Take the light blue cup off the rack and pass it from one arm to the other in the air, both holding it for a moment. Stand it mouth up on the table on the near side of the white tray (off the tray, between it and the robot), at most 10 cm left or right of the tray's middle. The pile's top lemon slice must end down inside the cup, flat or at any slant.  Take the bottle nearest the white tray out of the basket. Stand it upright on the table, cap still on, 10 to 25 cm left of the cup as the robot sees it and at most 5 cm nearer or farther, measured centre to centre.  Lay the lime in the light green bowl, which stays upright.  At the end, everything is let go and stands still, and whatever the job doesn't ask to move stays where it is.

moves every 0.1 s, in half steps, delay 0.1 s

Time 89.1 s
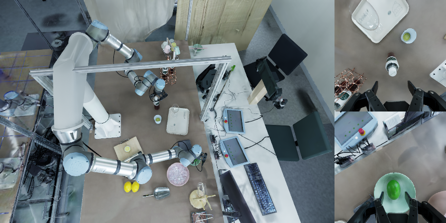C563 R569923350505600500461502408066 L478877494481595523425501434088

R502448498500500500521
R502448496500500500509
R502450496
R502462496
R502474498
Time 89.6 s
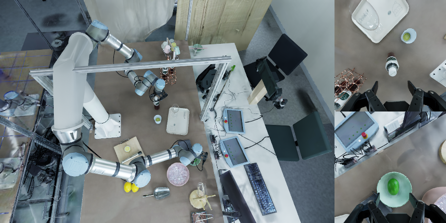C563 R569916350505600500461502408087 L478877494481595523425501434088

R502484498
R502490498
R502494498
hold
hold
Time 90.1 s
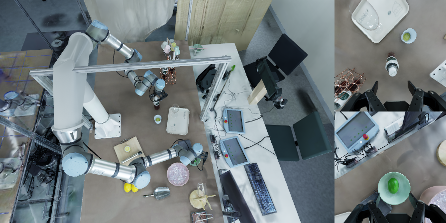C563 R569913350505600500461502408087 L478877494481595523425501434088

hold
hold
hold
hold
hold
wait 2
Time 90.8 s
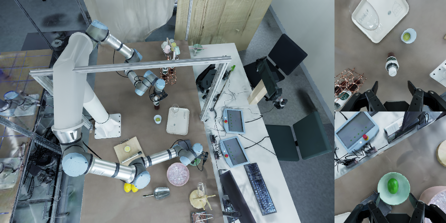C563 R569914349505600500461502408087 L478877494481595523425501434088

hold
hold
hold
hold
hold
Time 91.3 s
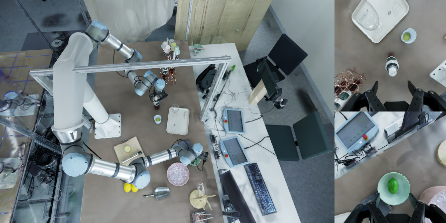C563 R569913349505600500461502408087 L478877494481595523425501434088

hold
hold
hold
hold
hold
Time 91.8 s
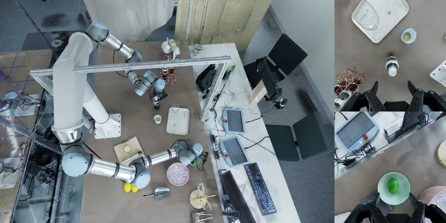C563 R569913350505600500461502408087 L478877494481595523425501434088

done
